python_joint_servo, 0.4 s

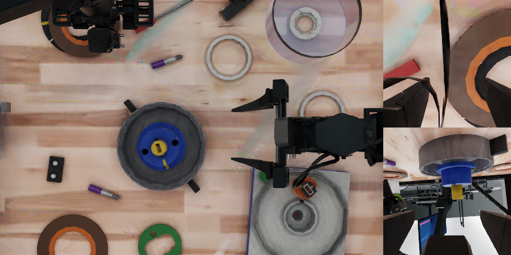R joints 1 82 21 41 0 4, -7 -79 129, -2 94 -35, -100 1 7, 80. L joints 36 113 78 -53 0 127, 216 164 37, 0 0 -100, 0 100 0, 49. Camera 4 6 856, 0 0 -100, 1 -100 0
right.servo_j([0.023, 1.427, 0.362, 0.716, 0.008, 0.076])
right.gripper.move(0.080)
left.servo_j([0.631, 1.978, 1.357, -0.926, 0.008, 2.214])
left.gripper.move(0.049)

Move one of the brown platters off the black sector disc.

left.servo_j([0.652, 1.974, 1.342, -0.913, 0.011, 2.225])
